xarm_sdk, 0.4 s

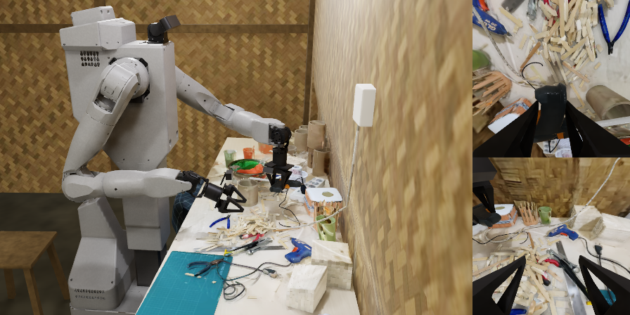R 449 -260 150, 93 -3 -37, -2 -100 4, 89. L 579 -77 152, -3 -8 -100, -91 42 -1, 42. Camera 582 -1752 883, -10 93 -34, 99 10 0
right.set_servo_cartesian([449.1, -260.0, 149.9, 174.5, -67.9, 4.0])
right.set_gripper_position(844)
left.set_servo_cartesian([578.7, -77.5, 151.9, -179.5, -4.9, -114.9])
left.set_gripper_position(399)

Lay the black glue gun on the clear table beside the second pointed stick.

right.set_gripper_position(841)
left.set_servo_cartesian([528.0, -44.2, 147.3, -180.3, -4.8, -117.1])
left.set_gripper_position(0)
